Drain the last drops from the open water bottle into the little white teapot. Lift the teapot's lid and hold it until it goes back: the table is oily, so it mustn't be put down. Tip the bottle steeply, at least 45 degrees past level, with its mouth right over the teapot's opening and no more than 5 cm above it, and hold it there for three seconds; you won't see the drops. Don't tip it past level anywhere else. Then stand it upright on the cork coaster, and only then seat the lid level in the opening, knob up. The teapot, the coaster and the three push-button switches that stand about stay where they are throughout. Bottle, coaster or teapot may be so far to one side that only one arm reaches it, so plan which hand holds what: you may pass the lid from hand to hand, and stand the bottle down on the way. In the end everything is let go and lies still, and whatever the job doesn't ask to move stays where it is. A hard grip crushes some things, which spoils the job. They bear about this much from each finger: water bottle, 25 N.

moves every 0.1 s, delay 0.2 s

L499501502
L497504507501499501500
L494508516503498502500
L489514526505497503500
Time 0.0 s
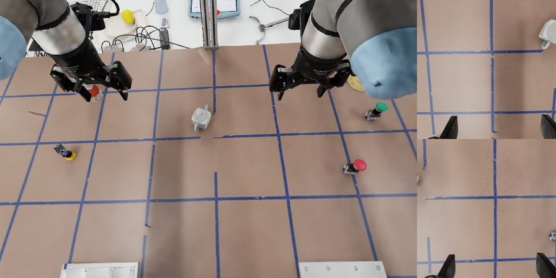C565 R545615330504600507600496502088 L432612330499600497600501502088

L484520537508496505500
L479526547510495506500
L474531556512494508500
L469536564514492509500
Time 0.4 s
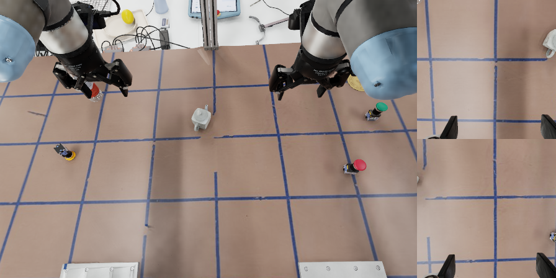C565 R545615330504600507600496502088 L429615337496600502600504504088

L465539569516491510500
L461542573518489510500
L458544574519488511500
L455545574521487511500
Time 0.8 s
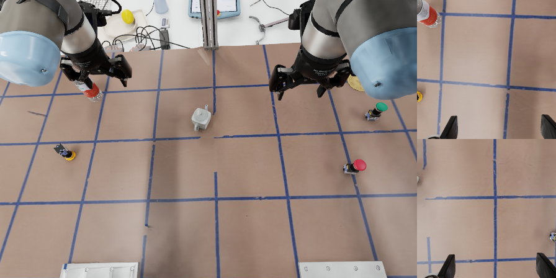C565 R545615330504600507600496502088 L421624352488598513599510512088

L452545572522486511500
L451544568523485511500
L449543563524485511500
L449541557524484511500
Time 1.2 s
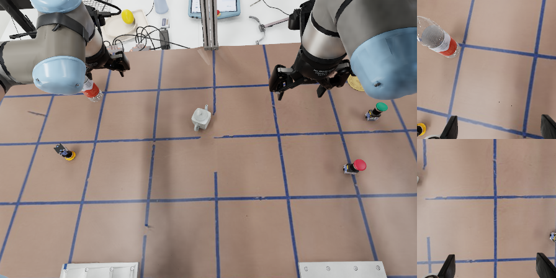C565 R545615330504600507600496502088 L412634368479594526596515523088

L449540550525484511500
L449537542525483510500
L450535534525483510500
L452532526525483509500
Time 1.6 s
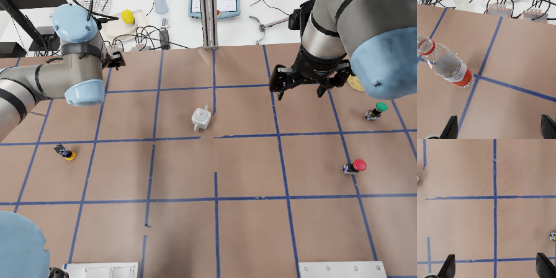C565 R545615330504600507600496502088 L400644383466585541590518539088

L454529519524483508500
L457526512524484507500
L460523505523484506500
L463521499521485506500
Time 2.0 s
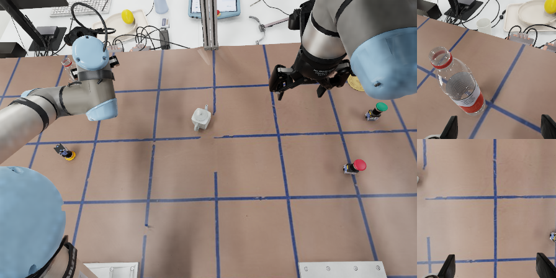C565 R545615330504600507600496502088 L388652390453572551583515554088

L467518495520487505500
L471516492518488505500
L475513490516490504500
L479511490513491503500
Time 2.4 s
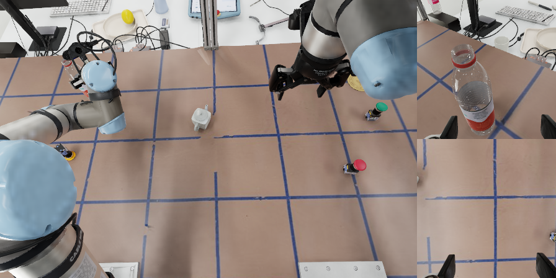C565 R545615330504600507600496502088 L379657391443559557574508566088

L483508491510493502500
L488506493507495501500
L492504495505497501500
L495502497503498501500
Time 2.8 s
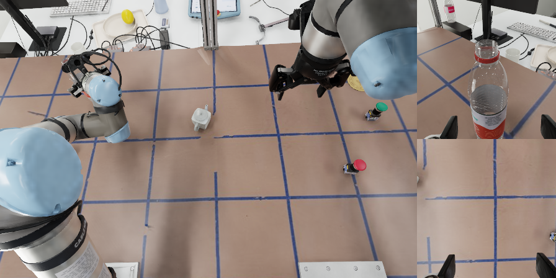C565 R545615330504600507600496502088 L373660388437550559569501573088

L497501498
hold
hold
hold
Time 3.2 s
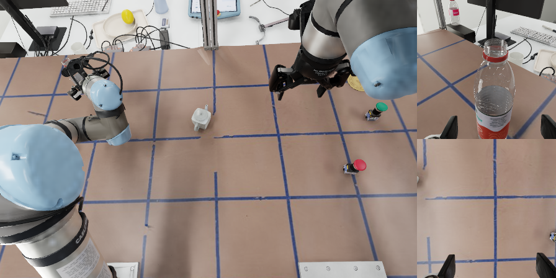C565 R545615330504600507600496502088 L372660388435548559568500574088

hold
L488509513
L464526534
L452534544
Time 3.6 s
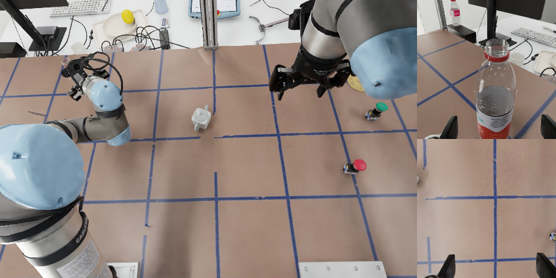C565 R545615330504600507600496502088 L372661388435548559567500574088

L457530539
L469522527
L483512516
L492506508
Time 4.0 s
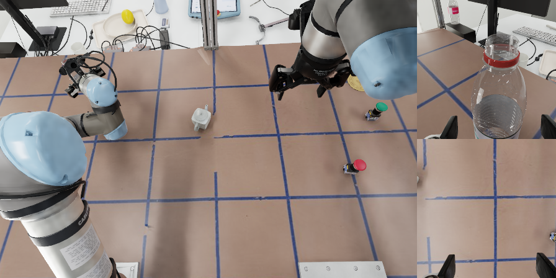C565 R545615330504600507600496502088 L363667396435548559567500574088

L496502504
L499501503
L500500502
hold
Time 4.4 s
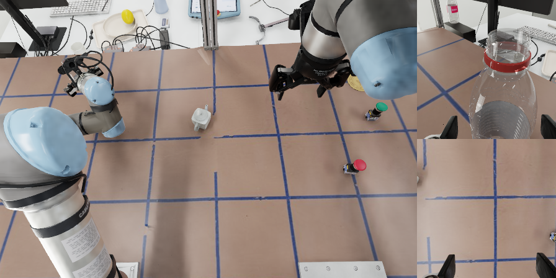C565 R545615330504600507600496502088 L360670398435548559567500574088

hold
hold
hold
L501499499500500500481
L500499499500500500481
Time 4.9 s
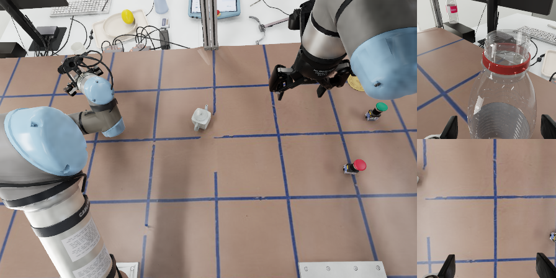C565 R545615330504600507600496502088 L360670399435548559567500574088

L500499499500500500481
hold
L500498500500500500487
L500498500500500500491
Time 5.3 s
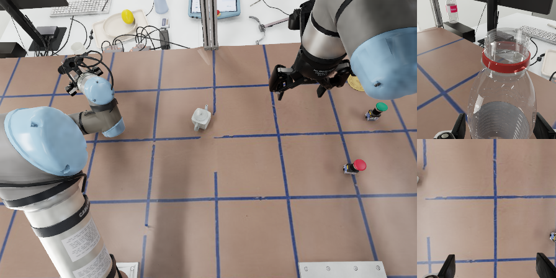C565 R545615330504600507600496502088 L360670399435548559567500574069

L500498500500500500491
L500499500500500500492
hold
hold
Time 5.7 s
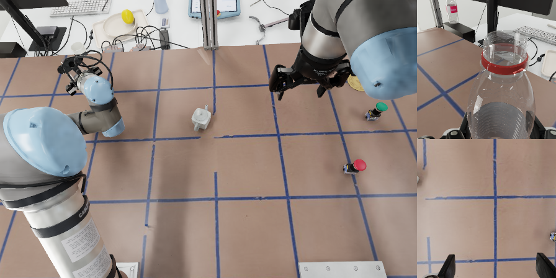C565 R545615330504600507600496502088 L360669399435548559567500574061

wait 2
L500483500
L500465500
L506454501500507500500
L513448502500514500500
L519447503500521500500
L523447503500525500500
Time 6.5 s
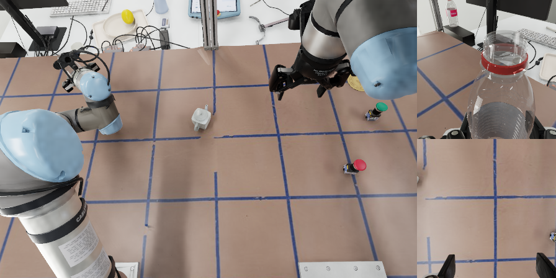C565 R545615330504600507600496502088 L361661399437548561569500572061

L519460502500521500500
L513472501500514500500
L508484500500508500500
L504492500500504500500
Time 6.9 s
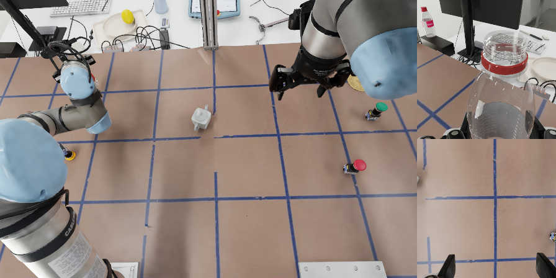C565 R545615330504600507600496502088 L366650400449548571581500558061

L501497500
hold
hold
hold
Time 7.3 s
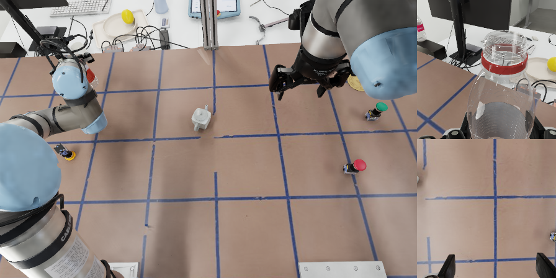C565 R545615330504600507600496502088 L367648400452548573583500555061

hold
L521504508500504500500
L575514525500516500500
L652527542500532500500
L642526538500530500500
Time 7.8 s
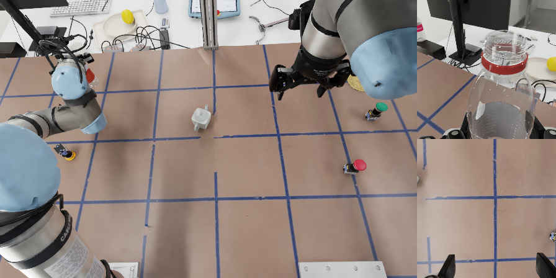C565 R545615330504600507600496502088 L369648401453548574585500553061

L614521528500524500500
L657528524500533500500
L624522516500526500500
L680531510500537500500
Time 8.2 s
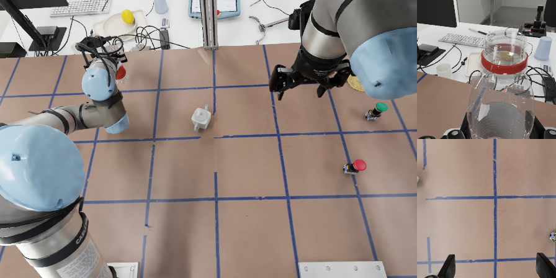C565 R545615330504600507600496502088 L399653409471548582594500534061

L643525505500529500500
L608519501500521500500
L625522492500525500500
L617521489500523500500
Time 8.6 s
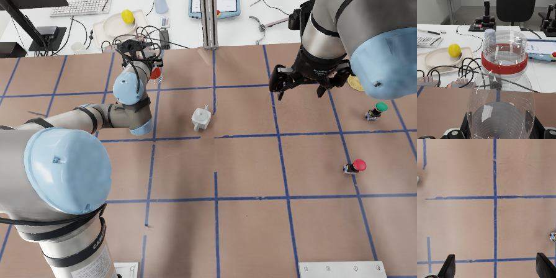C565 R545615330504600507600496502088 L438660412495548587600500506061

L595517489500519500500
L566512492500513500500
L537508495500507500500
L519505497500504500500
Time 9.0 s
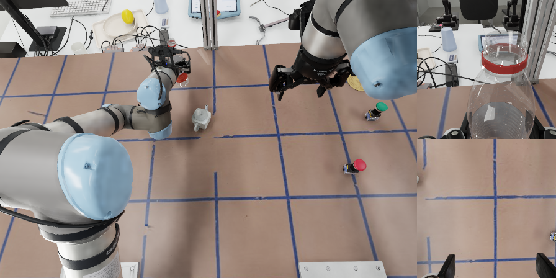C565 R545615330504600507600496502088 L460663411509548587600500490061

L509503499
L505502499
L502502500
hold
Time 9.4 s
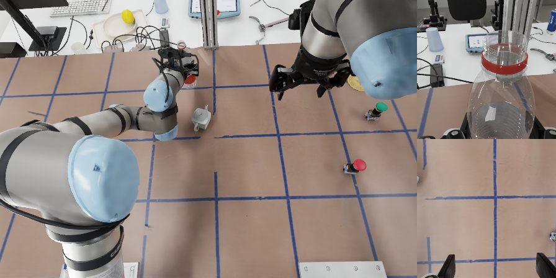C565 R545615330504600507600496502088 L467665410513548587599500485061

hold
hold
hold
L499500500
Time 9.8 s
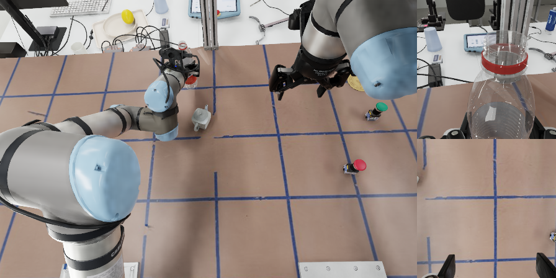C565 R545615330504600507600496502088 L468665410513548587599500485061

L499501500
L499502500
L499503500
L499504500
L500505500
L500505500
L500504500
L500504500
L500504500
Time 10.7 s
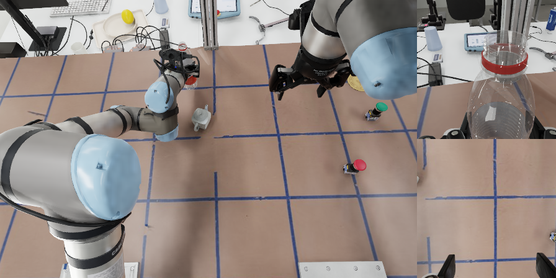C565 R545615330504600507600496502088 L467666410513548587599500485061

L500504500
L500504500
L500504500
L500504500
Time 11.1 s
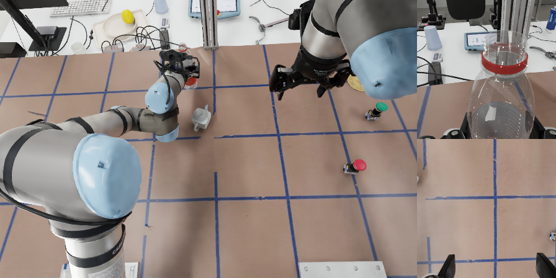C565 R545615330504600507600496502088 L467667410513548587599500485061

L500504500
L500504500
L500504500
L500504500
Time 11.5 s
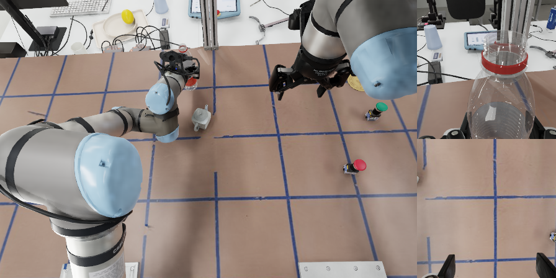C565 R545615330504600507600496502088 L467668410513548587599500485061

L500504500
L501504500
L501504500
L501504500
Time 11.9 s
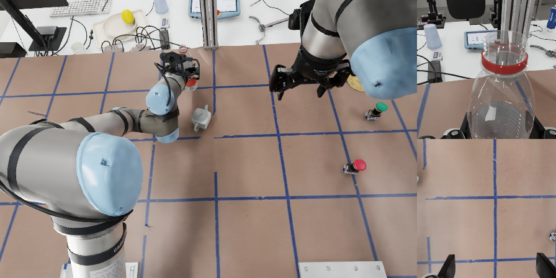C565 R545615330504600507600496502088 L467669410513548587599500485061

L501504500
L500500500
hold
L500499500
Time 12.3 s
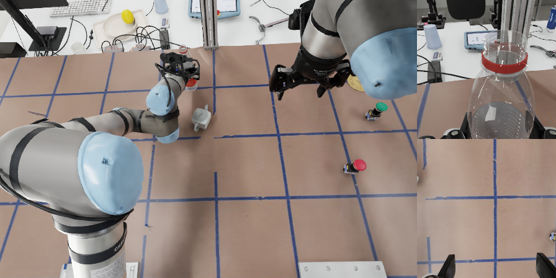C565 R545615330504600507600496502088 L467669410513548587599500485061

L500498500
L501497499
L501496499
L501496499
L501496499
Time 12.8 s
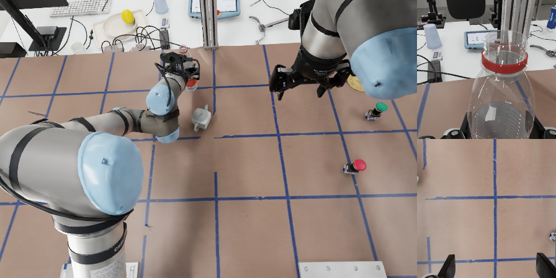C565 R545615330504600507600496502088 L467669410513548587599500485061

L501497499
L501498499
L501498500500500500528
L500498500500500500528
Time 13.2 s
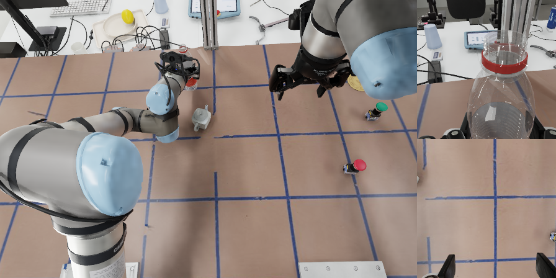C565 R545615330504600507600496502088 L467669410513548587599500485061

L500499500500500500528
L500499500501500500527
L498482490501500500513
L497463479
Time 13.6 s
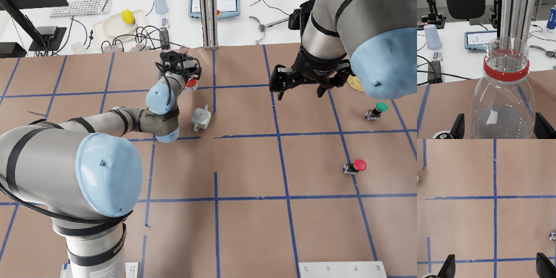C565 R545615330504600507600496502088 L467668410513548587599500485082

L495446470
L494434463
L493429459
L493426457
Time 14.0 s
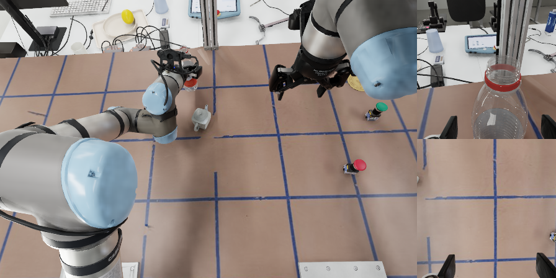C565 R545615330504600507600496502088 L467659405513547587599500485088

L494438464
L495450470
L500455474492501502500
L504457476485501503500
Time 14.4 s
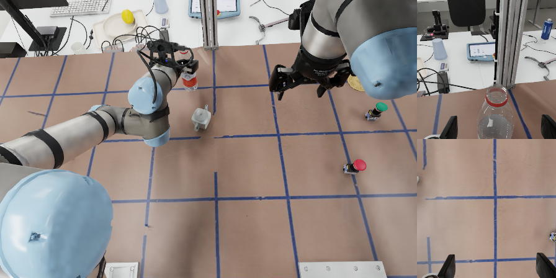C565 R545615330504600507600496502088 L465644396513547587599500485088

L507455476479502504500
L510452476475503505500
L511451475473503506500
L511450474472503506500
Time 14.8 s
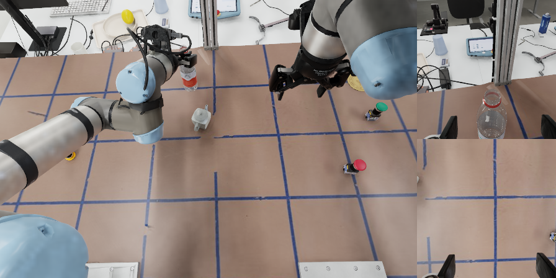C565 R545615330504600507600496502088 L466632390513558580599500484088

L511449474472503506500
L511449473472503506500
L508461479479502505500
L506473485485502504500
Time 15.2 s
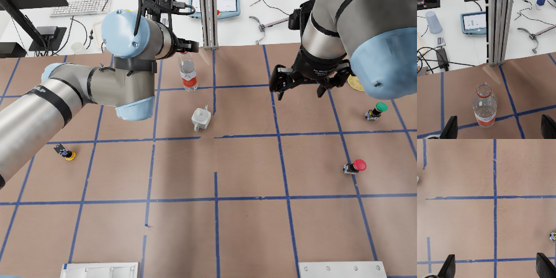C565 R545615330504600507600496502088 L469622385511574566598501482088

L503484491492501502500
L502492496496501501500
L501496498
L500498499
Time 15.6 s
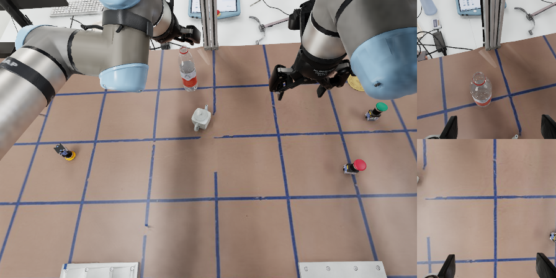C565 R545615330504600507600496502088 L471614381510583554598502480088

hold
hold
L504518498495500501500
L513561489483501503500
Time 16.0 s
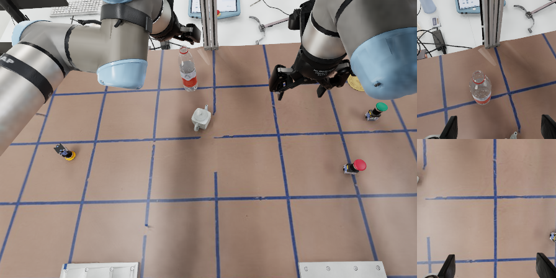C565 R545615330504600507600496502088 L471613380510584554598502479088

L524613472468503506500
L522606473470503506500
L525632455461504508500
L519600463470503507500
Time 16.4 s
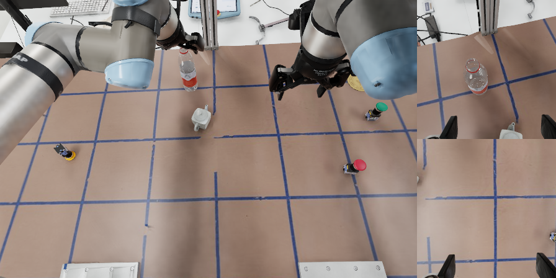C565 R545615330504600507600496502088 L474629377508592540597501478088

L519608451466503508500
L515593454470503508500
L511569464477502506500
L506546475485501504500
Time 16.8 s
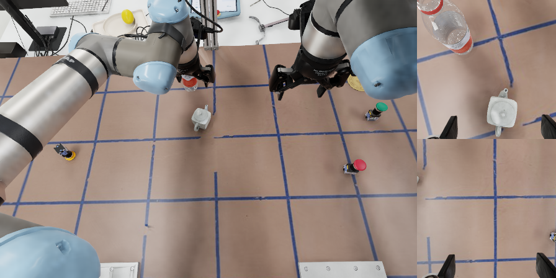C565 R545615330504600507600496502088 L479652368504599516597500475088

L503526486492500502500
L501514493496500501500
L501508497
L500505498
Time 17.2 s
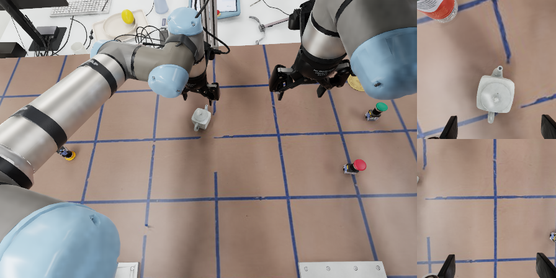C565 R545615330504600507600496502088 L481665361500600501596500474088

L500504499
hold
hold
hold
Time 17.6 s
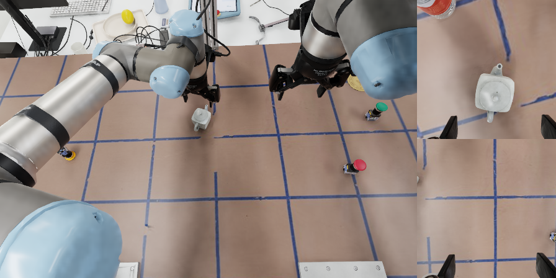C565 R545615330504600507600496502088 L481666360500600500596500474088

hold
hold
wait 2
L500504500500500500460
L500508500500500500460
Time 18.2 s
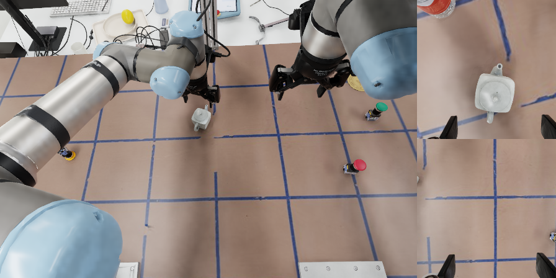C565 R545615330504600507600496502088 L481666360500600500596500474088

L500513500500500500460
L500516500
L500517499500500500460
L500516499500500500469
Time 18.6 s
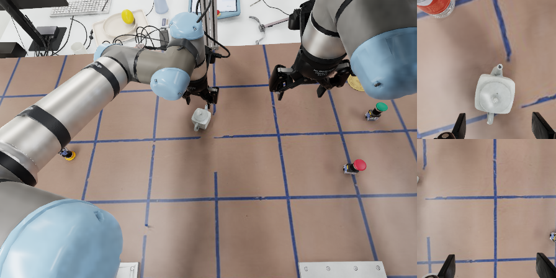C565 R545615330504600507600496502088 L481668360500600500596500474065

L500515499500500500479
L500513499500500500479
L500512500500500500492
L500511500
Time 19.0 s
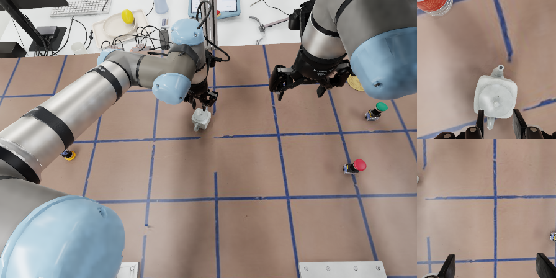C565 R545615330504600507600496502088 L481672360500600500596500474027

L500510500
L500509500
L500509499
L500508499
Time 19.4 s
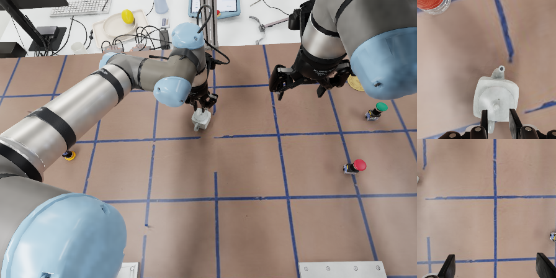C565 R545615330504600507600496502088 L481674360500600500596500474027

L500507499
L500506500
L500505500
L500505500
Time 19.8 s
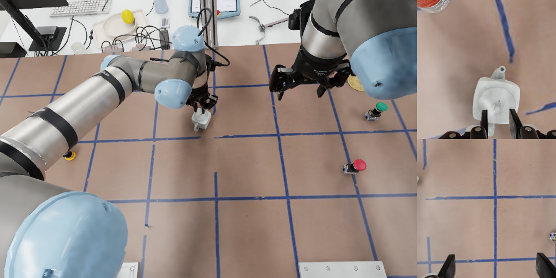C565 R545615330504600507600496502088 L481676360500600500596500474027

L500505500
L500505500
L500505500
L500505500
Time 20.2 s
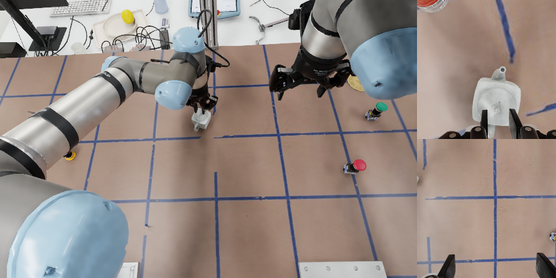C565 R545615330504600507600496502088 L481677360500600500596500474027

L500505500
L500505500
L500505500
L500505499
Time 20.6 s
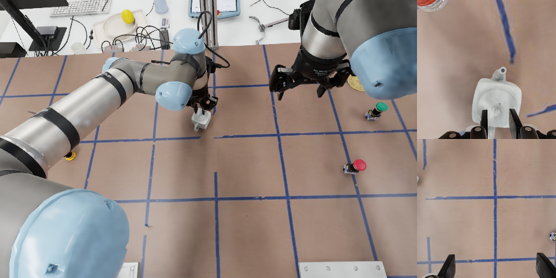C565 R545615330504600507600496502088 L481678360500600500596500474027

L500504499
L500503499
L500503500
hold
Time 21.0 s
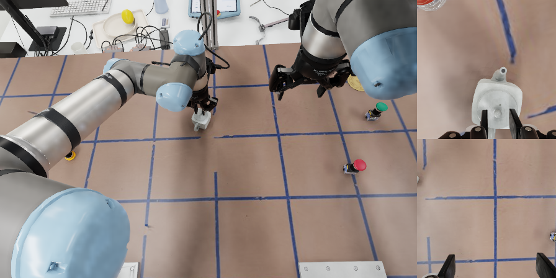C565 R545615330504600507600496502088 L481679360500600500596500474027

hold
hold
hold
hold
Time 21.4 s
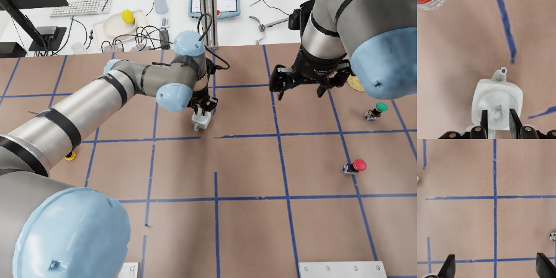C565 R545615330504600507600496502088 L481679360500600500596500474027

hold
L500501500
L500502500
L500503500
L500503500
L500504500
L500504500
L500504499
